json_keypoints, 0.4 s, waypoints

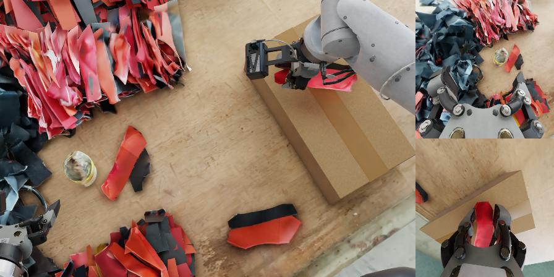R 546 -225 144, 8 24 -97, 94 -34 -1, 40. L 459 345 213, 78 -22 -59, -27 -96 -1, 121. Camera 233 65 1119, 24 -9 -97, -34 -94 0
{"right": {"points": [537.1, -254.2, 259.7, 518.1, -215.2, 143.9, 574.3, -235.5, 143.3]}, "left": {"points": [366.1, 370.5, 283.8, 440.3, 277.0, 212.6, 478.4, 412.3, 213.3]}}

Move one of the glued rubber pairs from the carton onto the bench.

{"right": {"points": [539.7, -243.4, 278.6, 534.1, -208.3, 162.8, 565.4, -219.5, 162.6]}}
